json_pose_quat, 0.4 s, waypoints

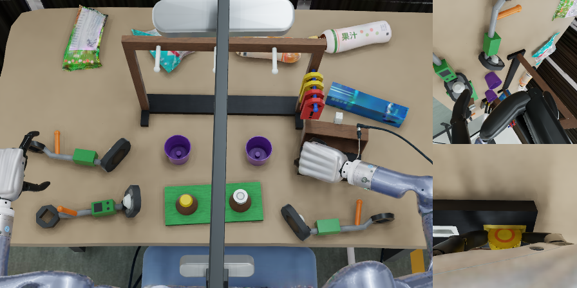R 392 -235 36, 33 -5 -94, 12 99 -1, 39, tips -12 90 133, -25 117 152, -27 73 96, -43 81 86, -57 79 69. L 331 389 179, 50 -63 -59, 83 16 53, 99, tips 29 60 145, 40 150 147, 37 72 86, 53 78 76, 67 77 62. Camera -72 0 1278, 38 0 -93, 1 -100 0
{"right": {"position": [0.392, -0.235, 0.036], "rotation": [0.166, 0.061, 0.984, -0.016], "gripper": 0.039, "thumb": [-0.012, 0.090, 0.133], "index": [-0.025, 0.117, 0.152], "middle": [-0.027, 0.073, 0.096], "ring": [-0.043, 0.081, 0.086], "little": [-0.057, 0.079, 0.069]}, "left": {"position": [0.331, 0.389, 0.179], "rotation": [0.449, 0.649, 0.613, -0.040], "gripper": 0.099, "thumb": [0.029, 0.060, 0.145], "index": [0.040, 0.150, 0.147], "middle": [0.037, 0.072, 0.086], "ring": [0.053, 0.078, 0.076], "little": [0.067, 0.077, 0.062]}}

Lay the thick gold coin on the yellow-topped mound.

{"right": {"position": [0.388, -0.219, 0.068], "rotation": [0.126, 0.079, 0.989, -0.004], "gripper": 0.023, "index": [-0.025, 0.118, 0.152]}}
